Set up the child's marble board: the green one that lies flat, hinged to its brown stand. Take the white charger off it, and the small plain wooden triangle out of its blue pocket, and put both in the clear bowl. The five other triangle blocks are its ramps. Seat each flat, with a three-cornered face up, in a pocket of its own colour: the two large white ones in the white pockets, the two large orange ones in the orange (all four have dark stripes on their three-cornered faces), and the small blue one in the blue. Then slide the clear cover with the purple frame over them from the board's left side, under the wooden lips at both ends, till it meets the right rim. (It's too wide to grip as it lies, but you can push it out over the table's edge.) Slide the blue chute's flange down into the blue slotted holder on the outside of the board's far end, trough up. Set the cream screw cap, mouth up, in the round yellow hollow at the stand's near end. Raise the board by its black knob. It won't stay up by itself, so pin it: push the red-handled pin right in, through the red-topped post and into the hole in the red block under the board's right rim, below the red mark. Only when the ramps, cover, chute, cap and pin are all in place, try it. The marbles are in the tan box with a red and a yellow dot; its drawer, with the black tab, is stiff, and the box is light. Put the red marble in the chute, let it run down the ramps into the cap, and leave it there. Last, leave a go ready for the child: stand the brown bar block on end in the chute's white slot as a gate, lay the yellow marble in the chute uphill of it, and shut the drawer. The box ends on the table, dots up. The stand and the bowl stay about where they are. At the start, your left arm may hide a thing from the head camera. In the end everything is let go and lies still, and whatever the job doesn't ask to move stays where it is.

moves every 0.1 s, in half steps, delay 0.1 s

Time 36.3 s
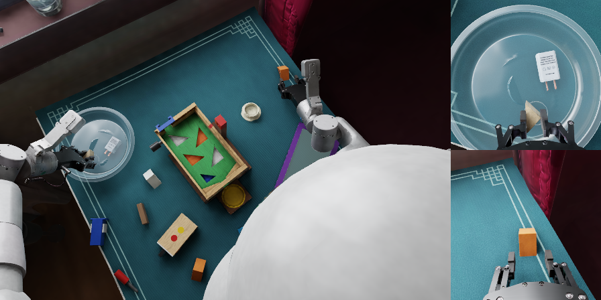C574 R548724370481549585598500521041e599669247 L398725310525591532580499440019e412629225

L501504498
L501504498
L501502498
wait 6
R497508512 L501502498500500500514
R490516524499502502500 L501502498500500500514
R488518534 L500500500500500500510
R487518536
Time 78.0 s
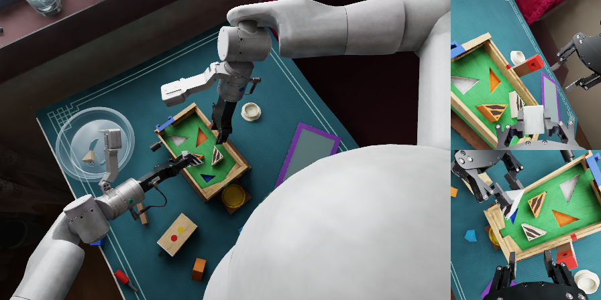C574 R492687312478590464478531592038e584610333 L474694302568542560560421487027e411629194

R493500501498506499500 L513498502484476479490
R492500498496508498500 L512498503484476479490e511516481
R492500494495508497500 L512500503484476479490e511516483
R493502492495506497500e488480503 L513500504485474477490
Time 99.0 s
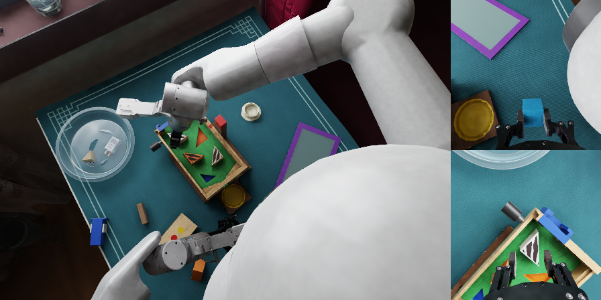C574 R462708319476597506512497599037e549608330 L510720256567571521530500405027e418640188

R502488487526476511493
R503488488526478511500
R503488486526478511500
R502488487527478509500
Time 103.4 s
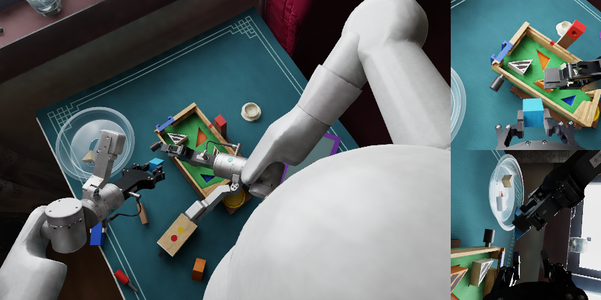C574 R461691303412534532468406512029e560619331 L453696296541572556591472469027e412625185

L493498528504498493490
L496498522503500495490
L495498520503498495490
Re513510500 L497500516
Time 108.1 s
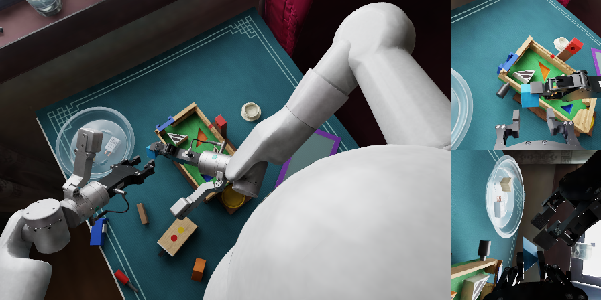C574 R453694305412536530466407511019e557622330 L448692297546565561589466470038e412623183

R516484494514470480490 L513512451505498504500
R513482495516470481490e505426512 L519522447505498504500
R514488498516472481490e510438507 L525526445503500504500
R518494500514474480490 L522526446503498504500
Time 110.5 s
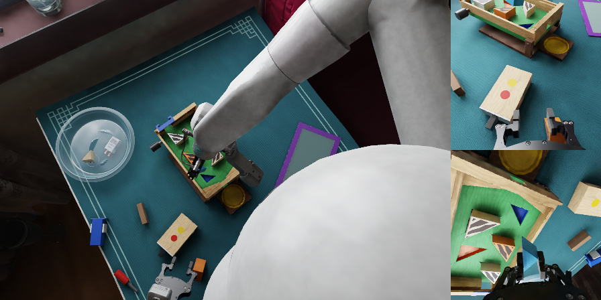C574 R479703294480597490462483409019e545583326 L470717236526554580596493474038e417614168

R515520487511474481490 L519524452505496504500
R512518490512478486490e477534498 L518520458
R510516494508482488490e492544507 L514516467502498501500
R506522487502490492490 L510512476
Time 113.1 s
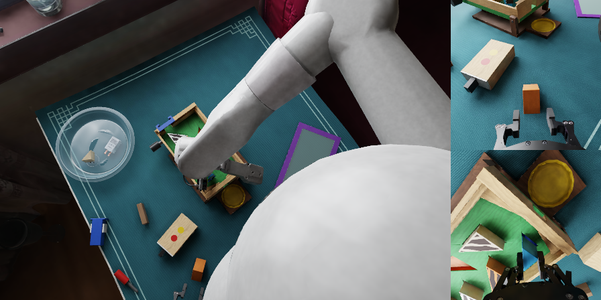C574 R484715291499600500488500401019e540603326 L476724220521550584597499477038e423624163

R501512498
R500514500
R500512500
R501506498e506518501
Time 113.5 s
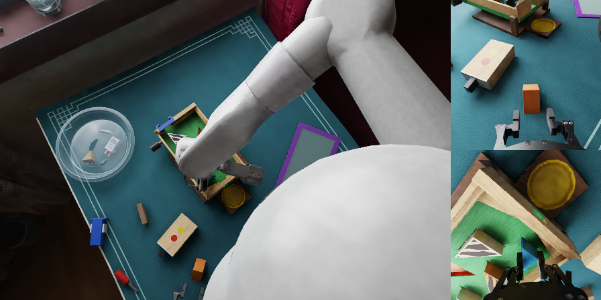C574 R484717291499600500488500401019e541606326 L476724220521550584597499477038e423624163

Re506518501
R501504498
hold
hold
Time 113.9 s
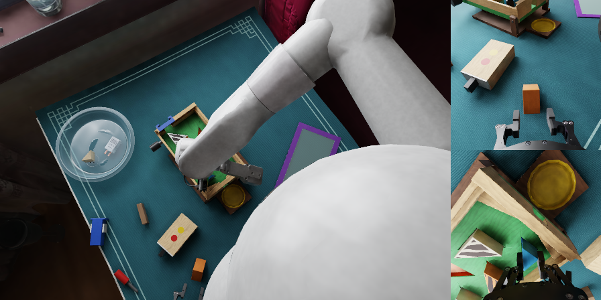C574 R484717291499600500488500401019e541608327 L476724220521550584597499477038e423624163

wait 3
R501502498500500500514 L504508515
R501502498500500500510 L508516529502502501500
R501502498500500500507 L507520541
L503522544
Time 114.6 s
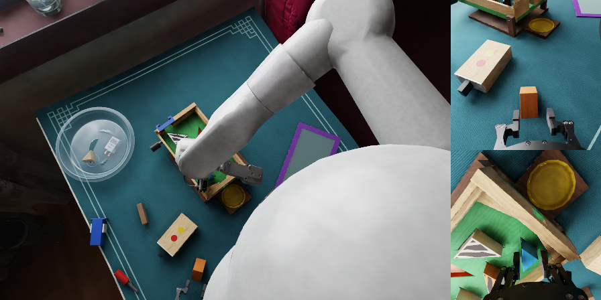C574 R484717291499600500488500401028e542608327 L478727223522550584597499476038e423626164

R501480498e511502505 L501514534
R503458499e516490508 L499508524
R499452497 L498504513
R496452505 L496502507
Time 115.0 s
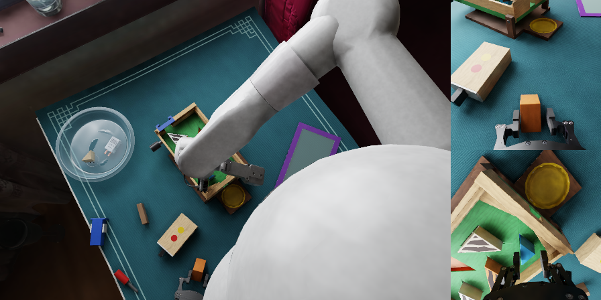C574 R485713290499600500488500401028e543607328 L479729228521550584597499476038e424630164

R496470505 L496500505500500500480
R496488505 L496500505500500500480
R499496502 L495498506502500501487
R499496502 L497498505502500501492
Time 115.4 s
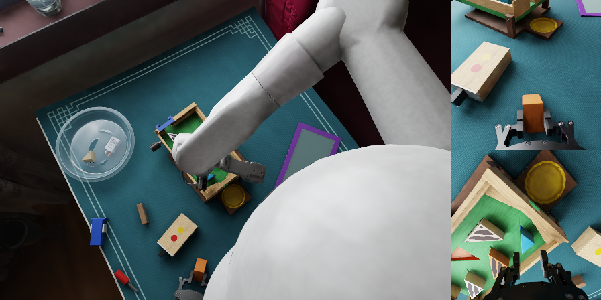C574 R484708290499600500488500401028e544604328 L479730228522550584597499476027e424630164

L497500505500500500492
L496500505500500500492
L496480505
L496466505
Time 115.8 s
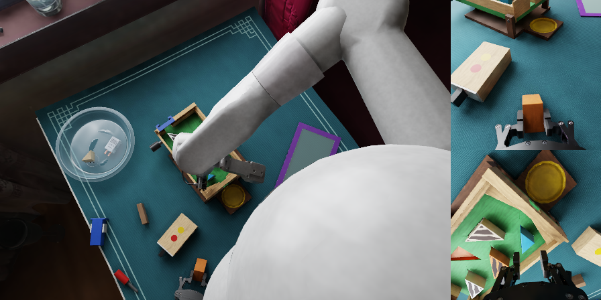C574 R484708290499600500488500401028e544604328 L479729228522550584597499475027e424629164

L498470504
L502476501
Re505512503 L500478500
Re505514503 L500480500
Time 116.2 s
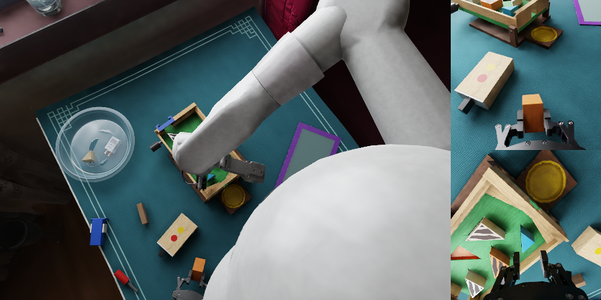C574 R484707291499600500488500401028e544604328 L478723229522550584597499476027e422625164

R502504496 L500484500
R501504498 L500484500
L500484500
L500486500
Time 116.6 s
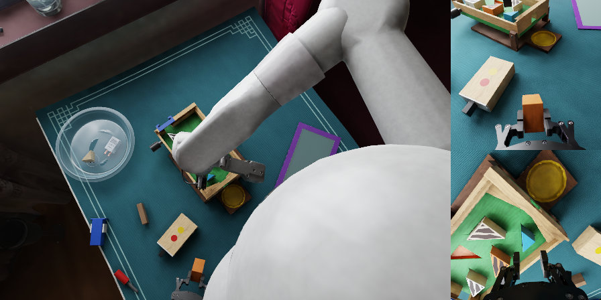C574 R484707291499600500488500401028e545605328 L478720229522550584597499476027e421622165

L500490500
L500494500
hold
hold
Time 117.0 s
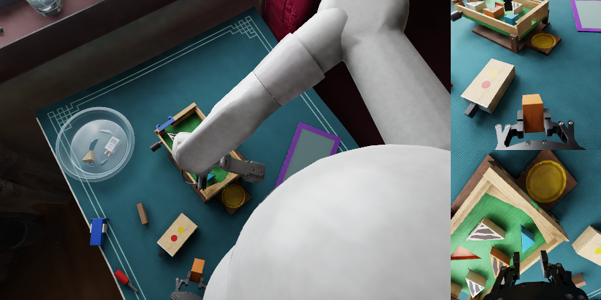C574 R484708291499600500488500401028e545605328 L478718229522550584597499476027e420621165

hold
R498494508498518499510 L498486526503504512490
R494488517496534498510 L497474552506508525490
R489484526498538499507 L491468569508508529490
R489482528498536499500 L491468569507508530490
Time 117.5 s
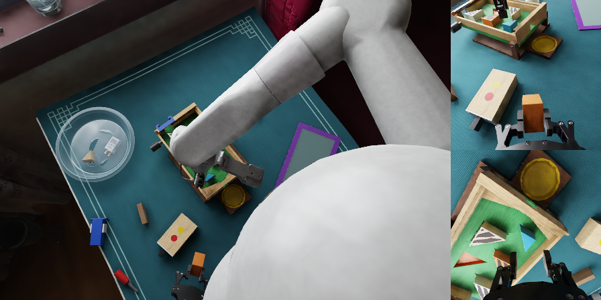C574 R484706292500600498472498404037e546605329 L478716234519551584595511472027e420619165

R491482527498536499500 L491470569507510530490
R490482529498538499500 L493470570510510529490
R491482527496538498500 L491474569510510529490
R491482527496538498500 L493476570508508529490
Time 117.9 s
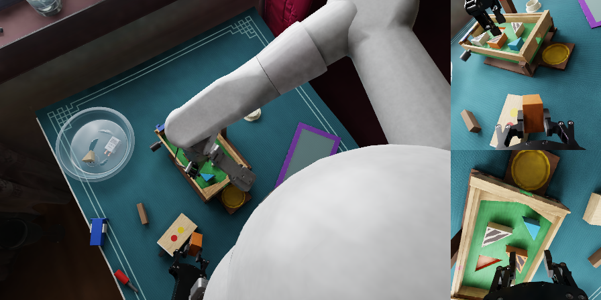C574 R482703297501600495444496417038e548603330 L477710249513551585586536465027e419620166

R491484527498538499500 L493476570508508529490
R491484527498538499500e502474501 L495476569508510529490
R492482525496538498500e500470500 L495478569508510529490
R491480531501536498500 L493478570508508529490
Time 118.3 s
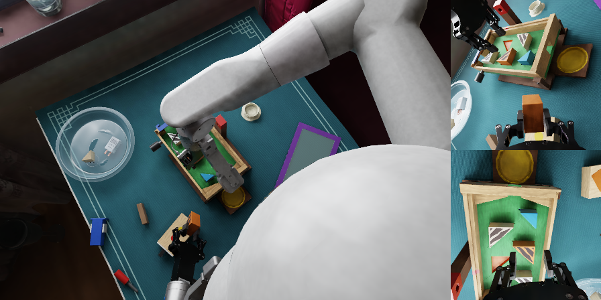C574 R481700300500600491425494434038e549601330 L476707260509550586575553461027e420624168

R492484530499536497500 L493478570508508529490
R491484527496538498500 L494478571508510529490
R489482526496538498500e504478500 L493478570508510529490
R493484523496538498500e501474498 L493478570510510529490
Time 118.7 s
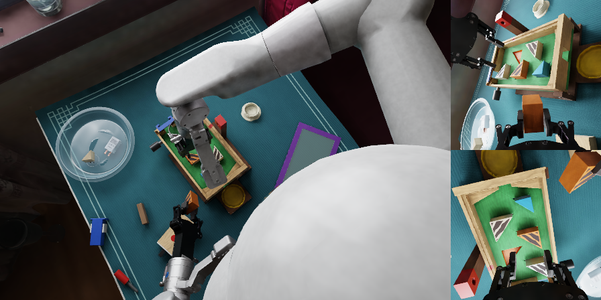C574 R479697305499599489410495457038e550599330 L475704273505548588558570459027e421631170

R492482530501536498500 L493480568508510529490
R493482528499536497500 L492484567508508529490
R492482525496538498500 L492484567508508529490e509540527
R490482524498538499500 L494486566506510528490
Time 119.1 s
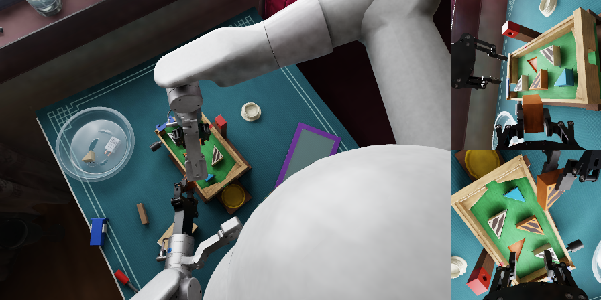C574 R477694309498599487401496484038e551596330 L474701286501544590538583459027e422638176

R492484525498538499500e504482500 L492484567508508529490
R493484523496538498500e503480499 L492484567507508530490
R494482530499538497500 L494488566506510529490
R493482528496536498500 L492488567507510530490
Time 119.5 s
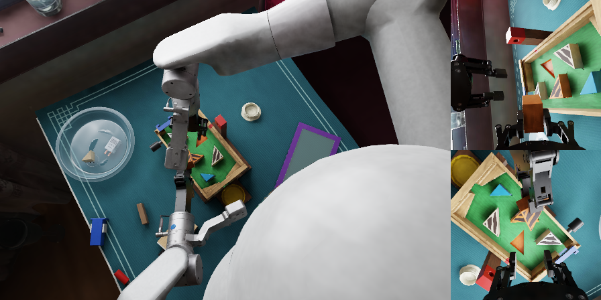C574 R475691314495599486401497512038e552594331 L472698299498540592516590461027e423645183

R495488515498520499500 L493494541505506518490
R496492513500520500500 L496496536505504513490
R496490513498524499500e501486498 L496498540505506518490
R496490513496522498500e499484497 L496496540505506518490
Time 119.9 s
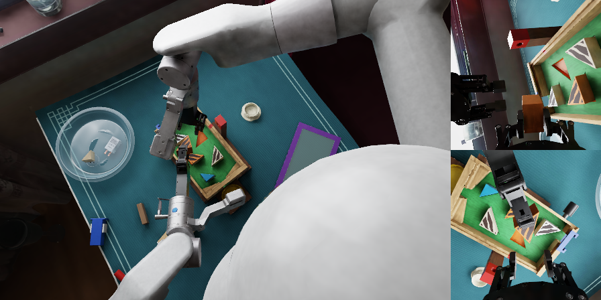C574 R474689317493599485405498531038e553594331 L472697308497537593501593463027e422648191

R497492514501512498500 L495498524502504510490
R498494508500510500500 L497498521503502508490
R498494508500512500500 L496500522502502510490
R498492508500512500500 L498500521502502510490
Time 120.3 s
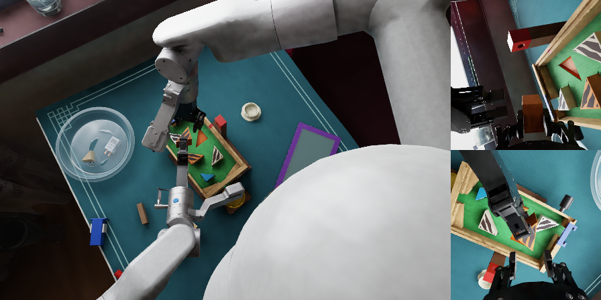C574 R474688319493598484409500541038e553593331 L471697313497535594492593465027e422649196

R496492507500510500500 L497498519502502510490
R496494507500510500500 L496498518501502507490
R496494507500510500500e497486496 L496498518501502507490
R498494508498510499500e497484496 L497498519503502508490
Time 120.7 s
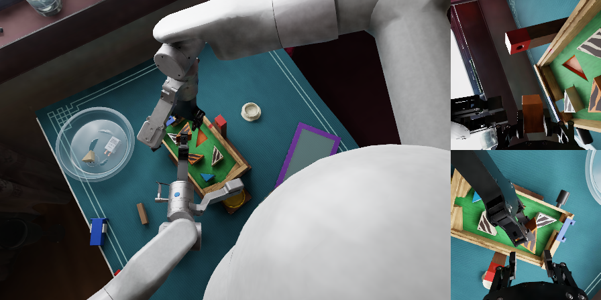C574 R473687320492598484412500547038e554592331 L471697317497534594485593466027e422650199

R499494511500506500500 L497500514502502505490
R500496504 L496500507
L498498504
hold
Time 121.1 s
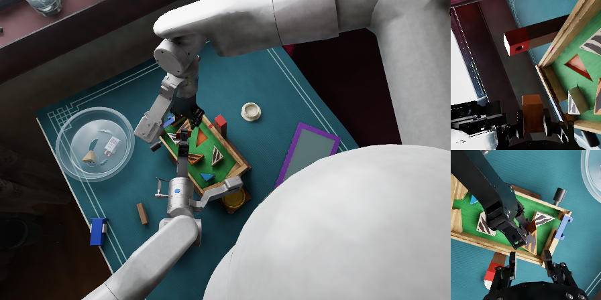C574 R473686321491598484414500550038e554591331 L471697318497533594482593467027e422650201

hold
hold
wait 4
R497516496503500499500
R496530494
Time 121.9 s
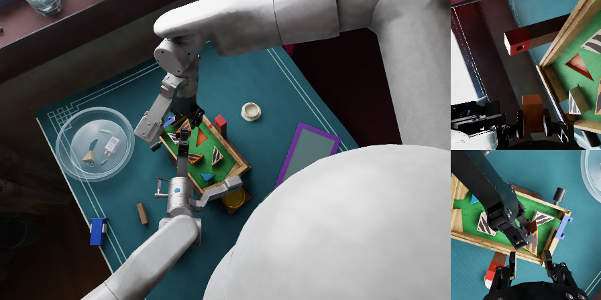C574 R473686321491598485414500551038e554591330 L471697319497533594482593467027e422650201

R501526489501498498500
R501522494
R498522495
R500524496
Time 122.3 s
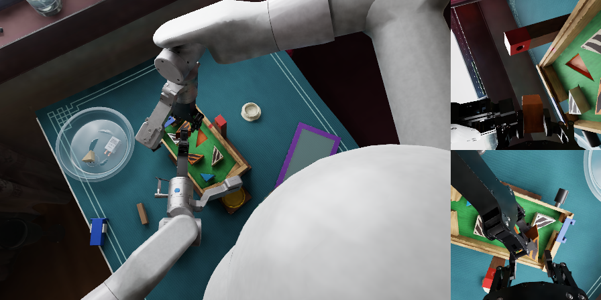C574 R472691320491599486414499551038e552593330 L471697319497533594482593467027e422650201

R500520496
R498518495
R498518495
R500518496
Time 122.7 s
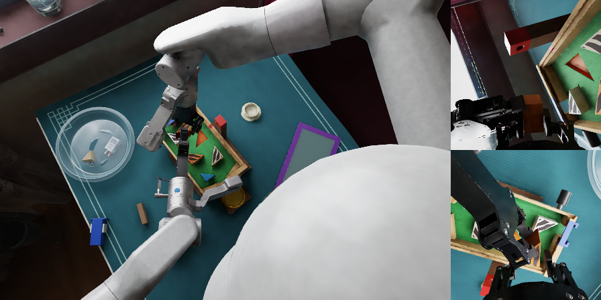C574 R472694320491599486414500551038e551595330 L471697319497533594482593467027e422650201

R499514497
R499508497500498500482
R499504497500498500482
R501502498500500500488
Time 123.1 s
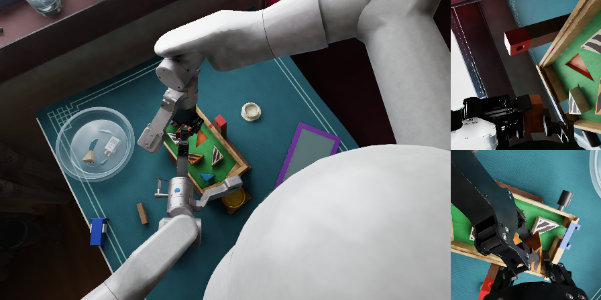C574 R472696319491599486414500550031e551596330 L471697319497533594482593467027e422650201

R501502498500500500492
R499502497500500500492
R499502497500500500492
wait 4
L500500500500500500514
L500500500500500500515
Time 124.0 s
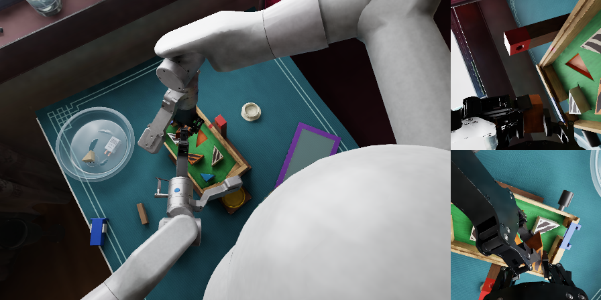C574 R472696319491599486414499551029e551596330 L471697319497533594482593467028e422650201

L500500500500500500511
hold
hold
hold
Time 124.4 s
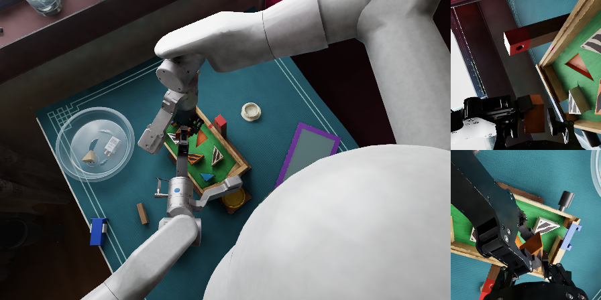C574 R472696319491599486414500550029e551596330 L471697319497533594482593467040e422650200

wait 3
L500492478
L501484456
L488486461496496494500
L475484479492492489500
R502502501498514504490 L463476493493490488500
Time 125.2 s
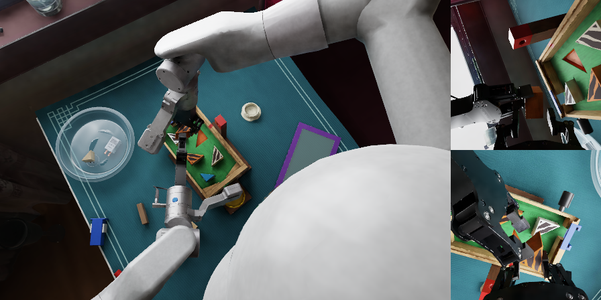C574 R472696319491599486414500550029e552597331 L469694312496535593487593464040e420646196

R504504502496530509490 L461474499494490486500
R508508502493536510490 L454476507492490485500
R509508500493538510490 L452478512490488484500
R507508499493538510490 L453476510492486485500
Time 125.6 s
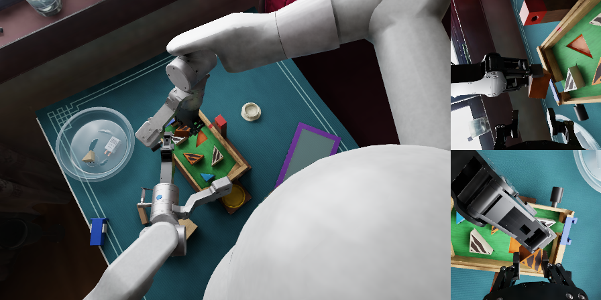C574 R472697320482597486426496567028e557599332 L462690312494542591499591458040e418642193

R510508498493536510490 L460478505493488483500
R510510498493536510490 L462484501491488482500
R510510498493536510490 L461484499490488484500
R510510498493536510490 L464484496492488485500
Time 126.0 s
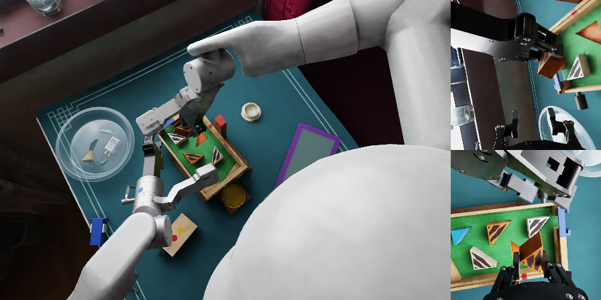C574 R472698320471595489448494585028e567607333 L454687313492549587515586452040e416639191

R511510496493536510490 L464486491492488485500
R511512496493536510490 L466492488490486484500
R511512496493536510490 L469494487490486484500
R513514495493538510490 L471494486491488482500
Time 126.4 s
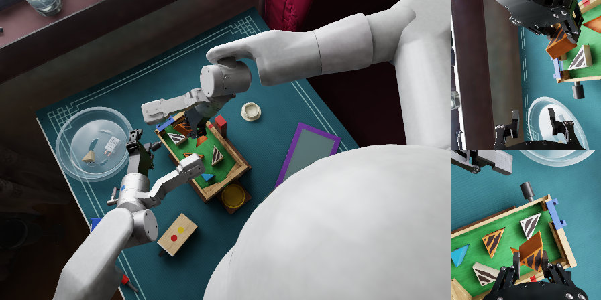C574 R473699321461592495473493596028e576617332 L447685311491556582531580449040e415635189

R513514495494538508490 L469494485489488481500
R519522494501514498490 L469494482488488483500
R519524494509490491490 L469492482490488484500
R512514499512476488490e472454515 L469494481490488484500
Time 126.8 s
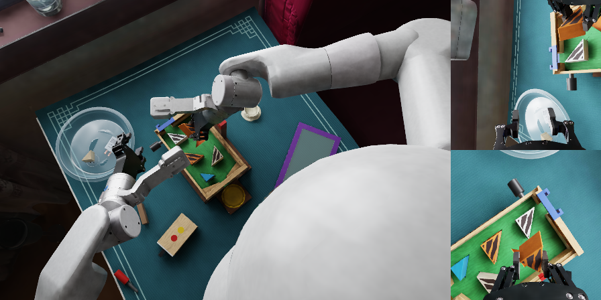C574 R476703320459591502488492599028e580623330 L441684307492565576547569446040e414631186

R505504503513468486490e461436521 L472496480490486484500
R502496514515466487490 L472496480490486484500
R500498509513466486490 L472496480490488484500
R502500510513466486490 L470498479490488484500
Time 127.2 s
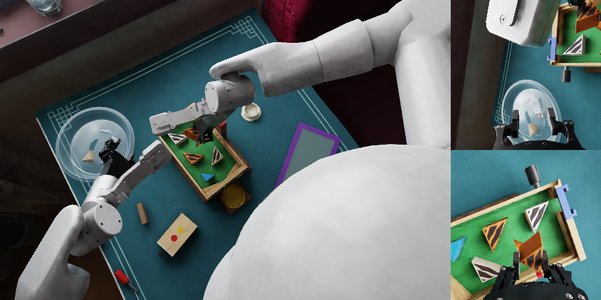C574 R478705319467594500466488593028e574615333 L437683304494570571559560446040e413628183

R500498509513466486490 L469498478488486483500
R500498509513466486490 L471498477488486483500
R499498506513466486490 L470498479490488484500
R501500507513466486490 L470500474491488482500
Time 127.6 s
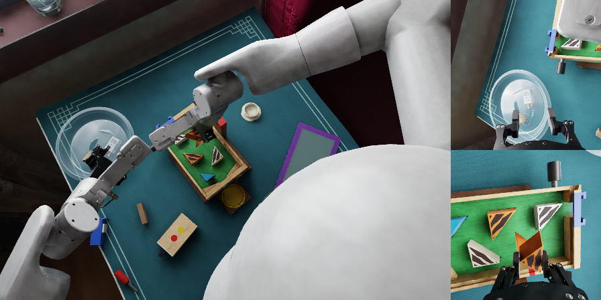C574 R479706320477597501442486580028e565606333 L432682299498576565571547447040e413624180

R501500507512466488490 L471500473490486484500
R503500508513466486490 L473502469488486483500e503486484
R503500508513466486490 L477504469488488483500
R501500507513466486490 L476506466488486483500
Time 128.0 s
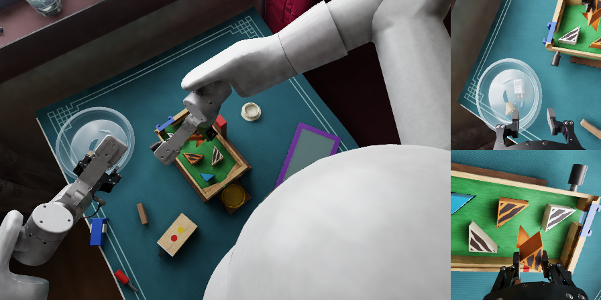C574 R480707320486599504422487562028e555598332 L428682294503580559581533451040e413619177

R504502506513466486490 L478506463488486483500
R502500505513466486490 L481508457488488483500
R502500505512466486490 L484510455488488483500
R501500507511468487490 L485512453489488486500
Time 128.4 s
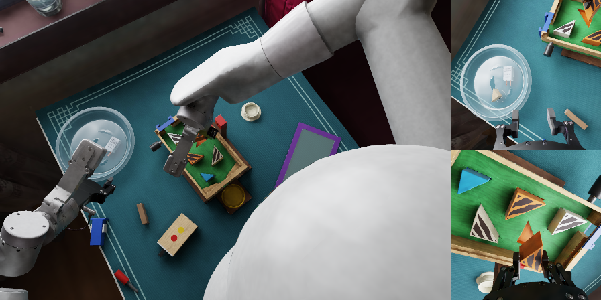C574 R481707320495599510408491539028e547593329 L425683286510584553588517457040e413612173

R501502507510474489490e482500491 L488512456491490487500
R502502505508480493490e492508498 L490512462492492489500
R502512496503486495490 L491510469493492492500
R503516499503490495490 L495510473494494495500
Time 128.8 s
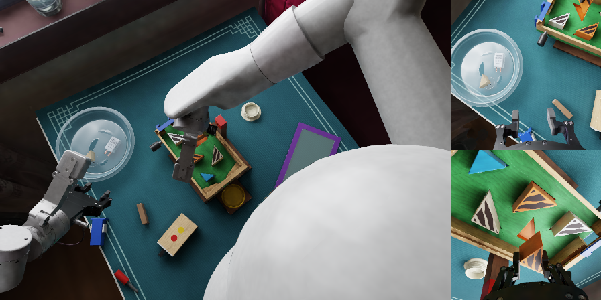C574 R481708321499599515402496521028e543593327 L424684279514585550592507462040e414603171

R502516501504494497490 L495510478495496496500
R502514501501494498490e506526505 L498508481495496496500
R504514502502494496490e508530506 L496508480495496496500
R505518498 L497506483495496496500
